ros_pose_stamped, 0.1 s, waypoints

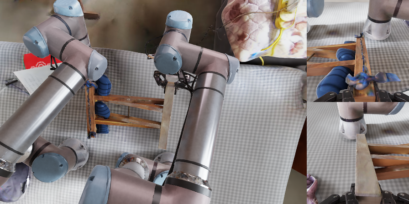R 359 -190 149, -63 -1 -78, 0 100 -1, 36. L 356 137 162, -63 -1 -78, -1 100 -1, 34. Camera 324 -178 995, -2 6 -100, 13 -99 -6
right_pose: {position: {x: 0.3595, y: -0.1903, z: 0.1491}, orientation: {x: -0.002, y: -0.943, z: 0.007, w: 0.334}}
right_gripper: {position: 0.0363}
left_pose: {position: {x: 0.3562, y: 0.1374, z: 0.1624}, orientation: {x: 0.003, y: -0.942, z: 0.006, w: 0.334}}
left_gripper: {position: 0.0344}

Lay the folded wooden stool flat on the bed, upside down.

right_pose: {position: {x: 0.3708, y: -0.1914, z: 0.1208}, orientation: {x: -0.001, y: -0.932, z: 0.008, w: 0.362}}
right_gripper: {position: 0.0138}
left_pose: {position: {x: 0.3703, y: 0.1377, z: 0.1345}, orientation: {x: 0.003, y: -0.927, z: 0.006, w: 0.376}}
left_gripper: {position: 0.0136}
